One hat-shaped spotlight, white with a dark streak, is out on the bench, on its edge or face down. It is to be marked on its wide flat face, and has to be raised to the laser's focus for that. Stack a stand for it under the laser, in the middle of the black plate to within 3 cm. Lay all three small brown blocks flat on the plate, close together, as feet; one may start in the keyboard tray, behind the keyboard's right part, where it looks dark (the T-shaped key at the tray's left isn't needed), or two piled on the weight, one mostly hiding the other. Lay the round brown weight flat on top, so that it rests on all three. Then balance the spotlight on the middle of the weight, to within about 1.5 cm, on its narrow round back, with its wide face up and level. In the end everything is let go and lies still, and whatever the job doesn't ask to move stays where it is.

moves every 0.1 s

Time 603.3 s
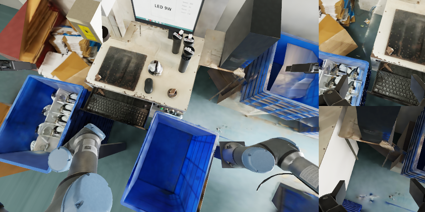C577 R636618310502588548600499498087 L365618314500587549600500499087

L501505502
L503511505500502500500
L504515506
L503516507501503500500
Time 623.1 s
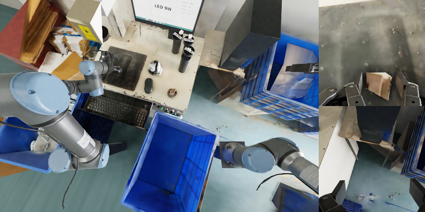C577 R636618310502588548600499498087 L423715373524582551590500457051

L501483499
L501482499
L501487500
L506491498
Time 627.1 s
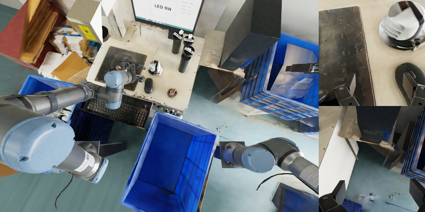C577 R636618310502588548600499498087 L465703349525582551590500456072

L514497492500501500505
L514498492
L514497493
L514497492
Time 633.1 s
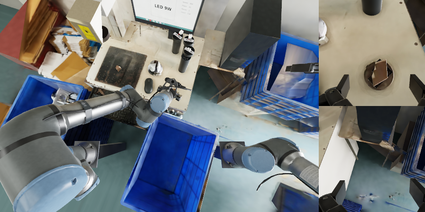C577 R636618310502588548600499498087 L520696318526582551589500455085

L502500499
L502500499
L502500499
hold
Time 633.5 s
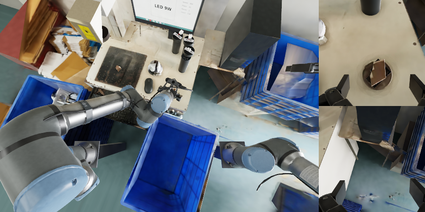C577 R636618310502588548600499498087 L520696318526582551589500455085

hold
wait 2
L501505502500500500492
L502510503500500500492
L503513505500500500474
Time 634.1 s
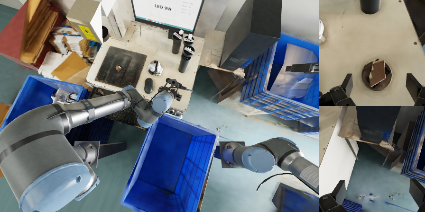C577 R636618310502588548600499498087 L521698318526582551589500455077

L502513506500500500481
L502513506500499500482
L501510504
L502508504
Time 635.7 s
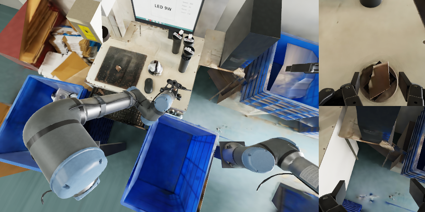C577 R636618310502588548600499498087 L523709322525582551590500456058

hold
L500500500501500499460
L500500500501500499460
L500501500500500500460
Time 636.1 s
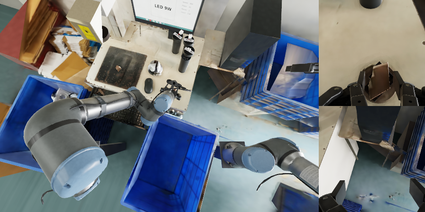C577 R636618310502588548600499498087 L523709322526582552590500456036

L500501500499500501460
L500501500500500500470
L499501499500500500470
L499501499500500500470
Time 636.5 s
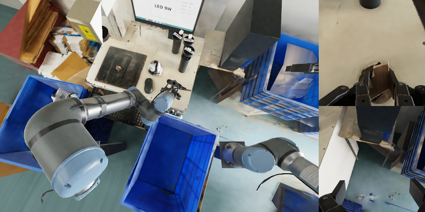C577 R636618310502588548600499498087 L523709322526582552590500456030

hold
hold
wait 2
L499495499
L499489499
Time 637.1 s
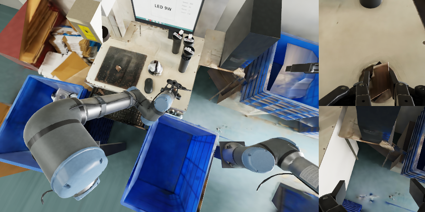C577 R636618310502588548600499498087 L523708322525582551590500456030

L500485500
L501489501
L500495501
L500498500
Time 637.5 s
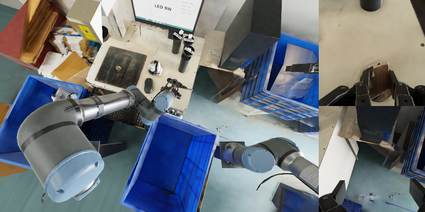C577 R636618310502588548600499498087 L523705322525582551590500456030

L500498500
L500498500
L500498500
L500498500
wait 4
L495498503
L490497506
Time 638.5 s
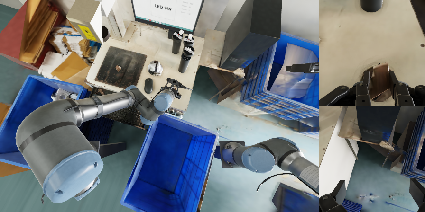C577 R636618310502588548600499498087 L522705323525582551590500456030

L486496509
L487496509500501500490
L492497506
L492499505
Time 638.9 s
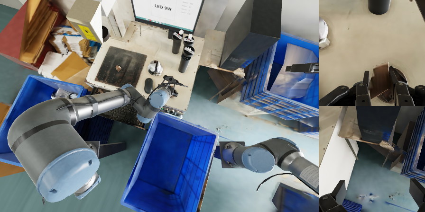C577 R636618310502588548600499498087 L518703325526582551589500455030

L490501506
L486501509500501500490
L486500509
L486500509500502500490
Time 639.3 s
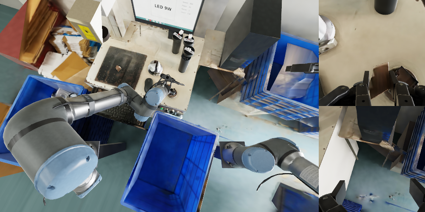C577 R636618310502588548600499498087 L513704328526582551589500454030

L486500509
L486500509
L487500508
L487500508500501500490
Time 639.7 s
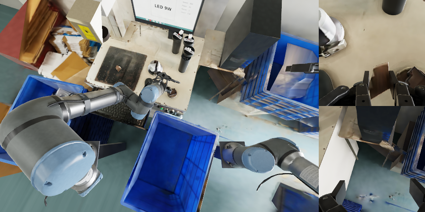C577 R636618310502588548600499498087 L509704331527582551588500453030

L487501508
L487501509500502500490
L487501509
L486500509
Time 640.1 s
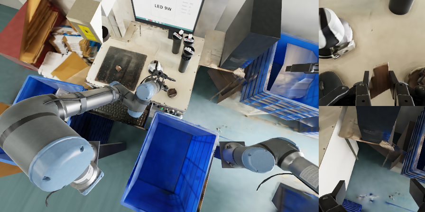C577 R636618310502588548600499498087 L503704334528582550587500451030

L486500508
L486500508500501500490
L486501509
L491500507
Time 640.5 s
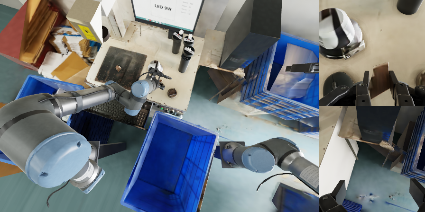C577 R636618310502588548600499498087 L499704337528582550587500451030

L491500506500501500490
L490500506
L486501509
L486501509500501500490
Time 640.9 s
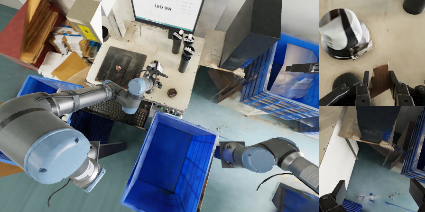C577 R636618310502588548600499498087 L495704340529582550587500450030

L486501509
L486500509500502500490
L486500509
L486500509
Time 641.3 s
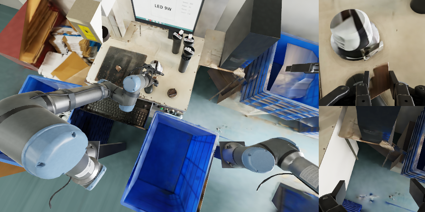C577 R636618310502588548600499498087 L490704343530582549586500448030

L491501506
L491501506500501500490
L489501506
L486501508
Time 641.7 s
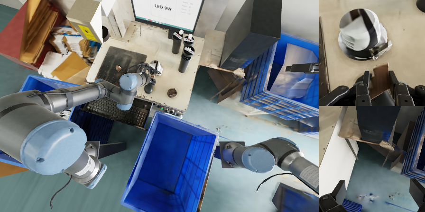C577 R636618310502588548600499498087 L485704346530582549585500447030

L486500509500501500490
L486500509
L486500509500502500490
L487501508
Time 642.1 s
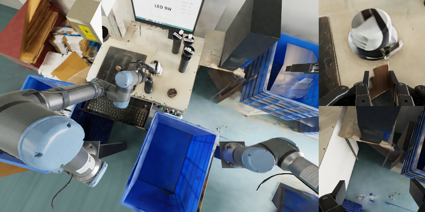C577 R636618310502588548600499498087 L480704349531582548584500446030

L487501509
L491501506
L490500506500501500490
L489501506
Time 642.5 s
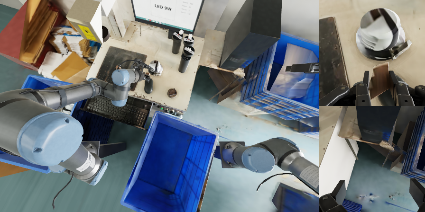C577 R636618310502588548600499498087 L476705351531582548584500445030

L486501509
L486501508500501500490
L486501509
L486501508499502500490
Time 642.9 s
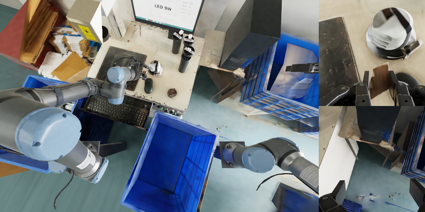C577 R636618310502588548600499498087 L471705354532582548583500444030

L487501509
L486500509
L491500507
L490500506500501500490
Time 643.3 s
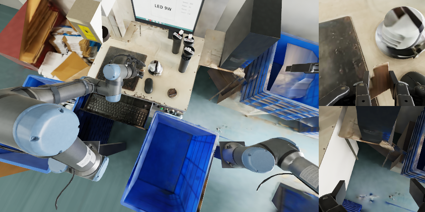C577 R636618310502588548600499498087 L467705357532582547582500443030

L490501507
L486501509
L487501508500501500490
L486502509
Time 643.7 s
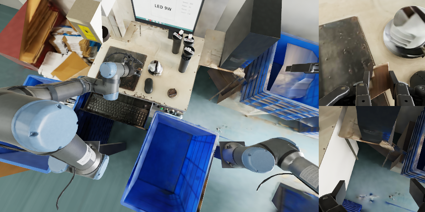C577 R636618310502588548600499498087 L462705360533582547582500442030

L486502509
L486502509500501500490
L486502509
L491502506
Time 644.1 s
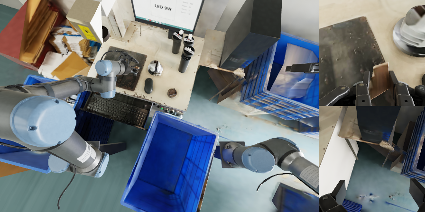C577 R636618310502588548600499498087 L457705363533582547581501441030

L491502506499501500490
L490502507
L486502509
L486502509500501500490
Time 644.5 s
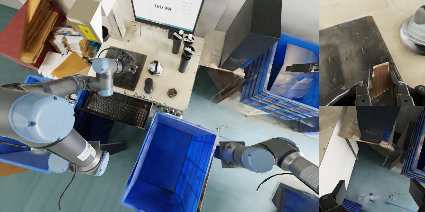C577 R636618310502588548600499498087 L454705365534582546581500441030

L486502509
L486502509500502500490
L486502509
L486503509
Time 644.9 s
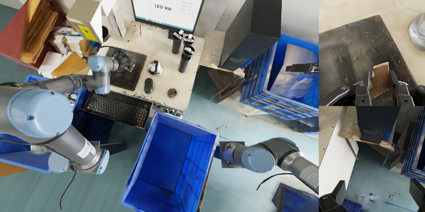C577 R636618310502588548600499498087 L449705369535582546579501439030

L491502506
L491502506499501500490
L489502507
L486502509
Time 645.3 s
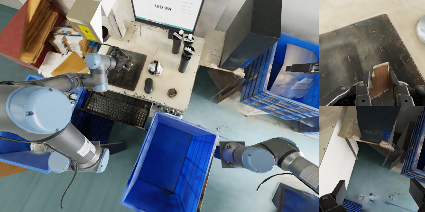C577 R636618310502588548600499498087 L444705372535582545579500439030

L486502508500501500490
L487502509
L486502509500502500490
L486503509
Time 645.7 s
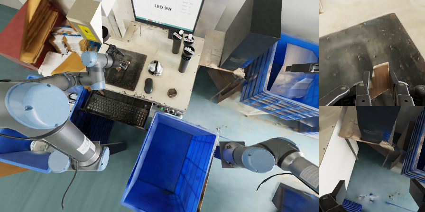C577 R636618310502588548600499498087 L440705374536582545578501438030

L486502509
L491502506
L491504506499501499490
L490507506
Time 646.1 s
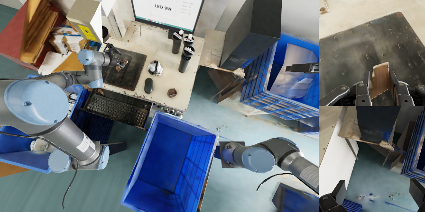C577 R636618310502588548600499498087 L435706377537582545577500437030

L488509508
L490508506500501500490
L491507506
L491506506
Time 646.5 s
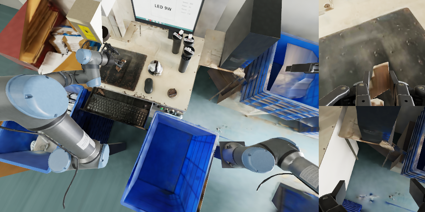C577 R636618310502588548600499498087 L431708379537582544577500436030

L492506506
L493505505
L494505504500501500490
L495504504
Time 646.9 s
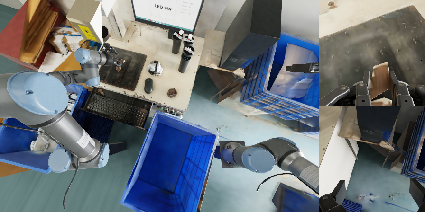C577 R636618310502588548600499498087 L429710381537582544576500435030

L497506502
L499507501
L500507500
L500507500
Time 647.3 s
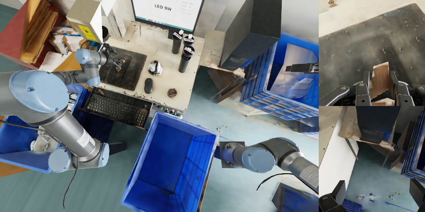C577 R636618310502588548600499498087 L428711382537582544576500435030

L500506500
L500507500
L500506500
L500506499
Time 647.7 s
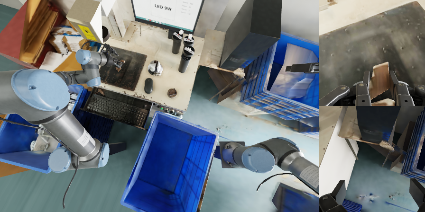C577 R636618310502588548600499498087 L428713382537582544576500435030

L500505499
L500505499
L500505500
L500505500
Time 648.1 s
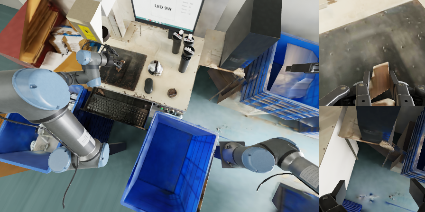C577 R636618310502588548600499498087 L428714382537582544576500435030

L500505500
L500504500
L500505500
L500505500
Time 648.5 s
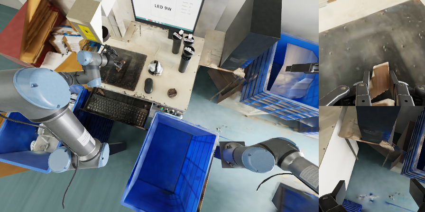C577 R636618310502588548600499498087 L428715382537582544576500435030

L500505500
L500504500
L500504499499500500514
L500503499499500500514
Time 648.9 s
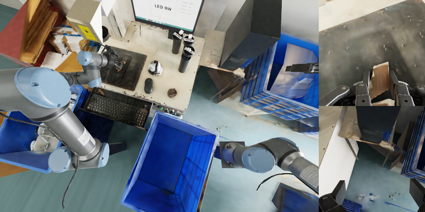C577 R636618310502588548600499498087 L428716382537582544576500435032

L500502499499500500514
L499502500500500500509
hold
hold
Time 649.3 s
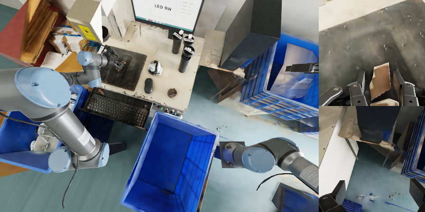C577 R636618310502588548600499498087 L428716382537582544576500435043

L500502500
L500502500
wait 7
L500494499
L501488499
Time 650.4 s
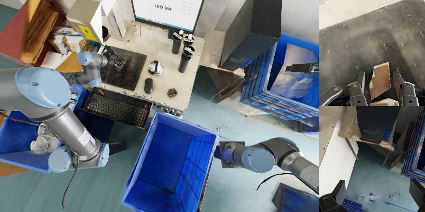C577 R636618310502588548600499498087 L428715381537582544576500435043

L501483500
L501483500
L506487497500498500500
L510490494
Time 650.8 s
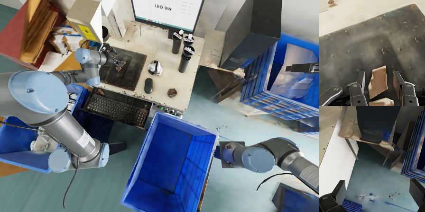C577 R636618310502588548600499498087 L429711381537582544577499436043

L513493491500496500500
L513492491500496500500
L513493491500496500500
L513493492501497500500
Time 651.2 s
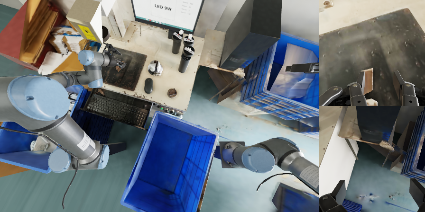C577 R636618310502588548600499498087 L434708378535582545580499440043

L511494493501497500500
L512495492500496501509
L512496492500496501509
L514497491500496500509
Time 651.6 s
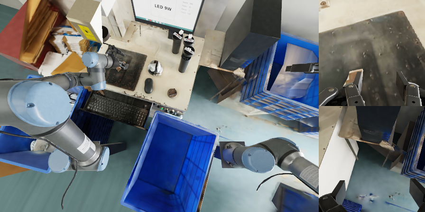C577 R636618310502588548600499498087 L438707375532582547582500443052

L513497491501496500500
L514498491500496500500
L514497491501496500500
L514497491500496500500
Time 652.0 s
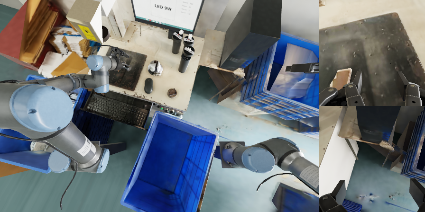C577 R636618310502588548600499498087 L443707372530582549585500448052

L511497492501497500500
L511498492500497500505
L512498491500497500505
L514498490500496500505
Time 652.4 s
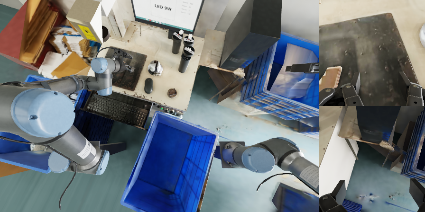C577 R636618310502588548600499498087 L448707369528582550587499451057

L514497491501496500500
L513497491501496500500
L513497491500496500500
L513497491500496500500
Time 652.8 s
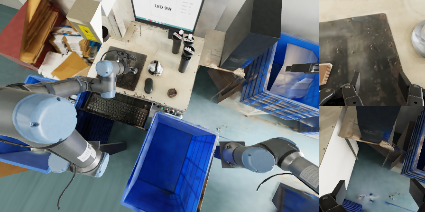C577 R636618310502588548600499498087 L452706366526582551589500455058

L512498492500496500500
L512498492501496500505
L512497491500496500505
L514497491500496500505
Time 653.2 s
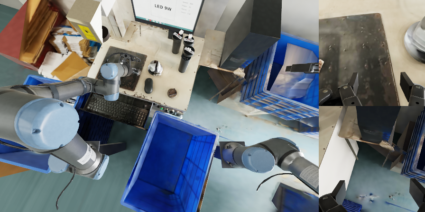C577 R636618310502588548600499498087 L457706362523582552592500460062

L513497491500496500500
L514497491501496500500
L513498491501496500500
L514498490500496500500
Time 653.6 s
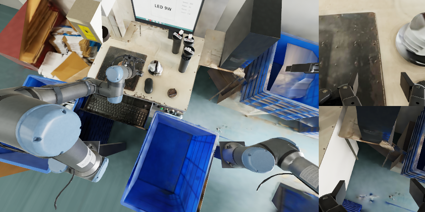C577 R636618310502588548600499498087 L462705359520582554594500465063

L511498492500497500500
L512498492500497500506
L512497493501497500505
L514497492501496500505
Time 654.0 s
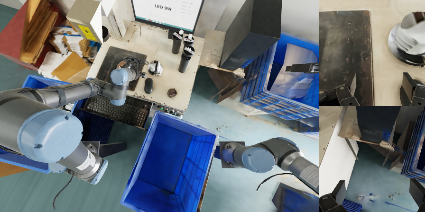C577 R636618310502588548600499498087 L466705356518582554595500469068

L513497491500496500500
L514498491500496500500
L514498491500496500500
L514497491501496500500
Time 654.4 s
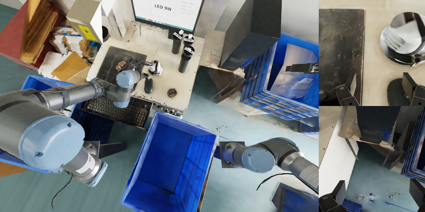C577 R636618310502588548600499498087 L471704353515582555596500474068

L511499492500496500500
L511499492500497500506
L512499492500496500506
L514499491500496500506
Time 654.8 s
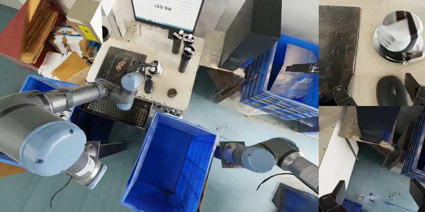C577 R636618310502588548600499498087 L475704350513582556598500478074

L514499491500496500500
L513499491500496500500
L513499491500496500500
L513499491500496500500
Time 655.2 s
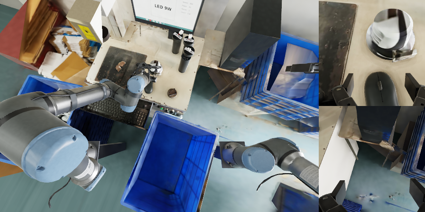C577 R636618310502588548600499498087 L480704347510582556599500483074

L512499492500497500500
L512499492500497500505
L512499492500496500505
L513499491500496500505
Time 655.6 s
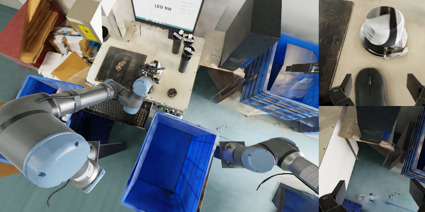C577 R636618310502588548600499498087 L485703344507582557599500488079

L513499491500496500500
L513499491500496500500
L514499490500496500500
L514499490500496500500
